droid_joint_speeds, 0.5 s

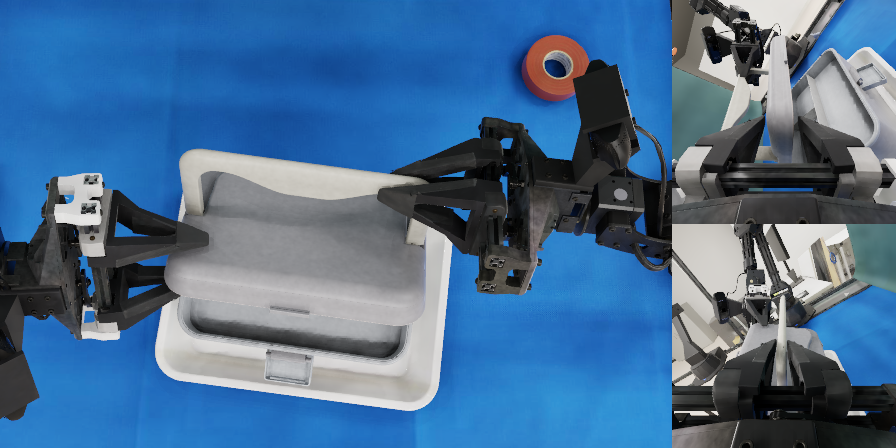R joints 9 -13 57 22 -45 15, -11 -58 248, 10 99 -4, 87 -11 -49, 10. L joints -29 -18 65 -48 -47 89, -61 115 211, 9 -98 -17, -54 9 -83, 37. Camera -154 3 792, 21 -2 -98, 1 -100 2

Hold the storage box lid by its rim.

[0.00, 0.00, 0.00, 0.00, 0.00, 0.00, 0.96, 0.00, 0.00, 0.00, 0.01, 0.00, -0.01, 0.83]
